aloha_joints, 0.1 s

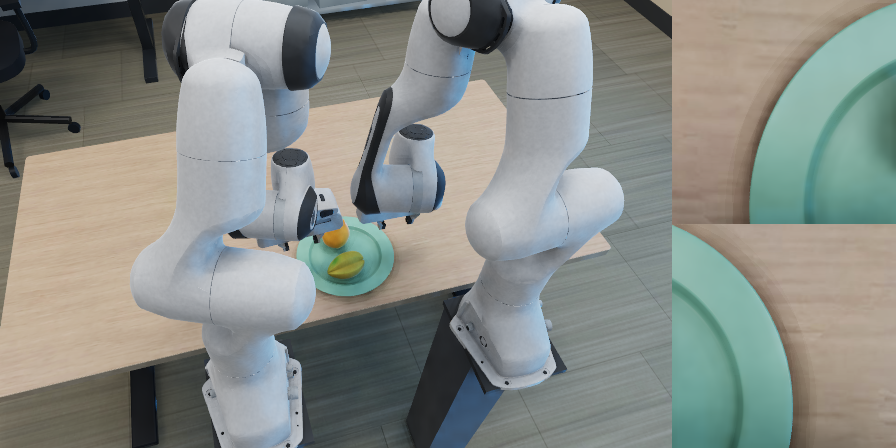R joints 5 26 20 -162 36 190 31, 302 -148 115, 0 5 -100, 1 -100 -5, 58. L joints -24 29 -4 -158 -6 188 22, 314 84 99, 1 -3 -100, 2 -100 3, 61. Camera -409 204 1072, 60 -17 -78, -27 -96 1
[-0.414, 0.510, -0.077, -2.750, -0.108, 3.279, 0.388, 0.78, 0.085, 0.455, 0.348, -2.834, 0.634, 3.321, 0.545, 0.74]

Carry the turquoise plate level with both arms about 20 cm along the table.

[-0.381, 0.459, -0.093, -2.795, -0.088, 3.274, 0.411, 0.78, 0.153, 0.477, 0.316, -2.800, 0.659, 3.313, 0.563, 0.75]
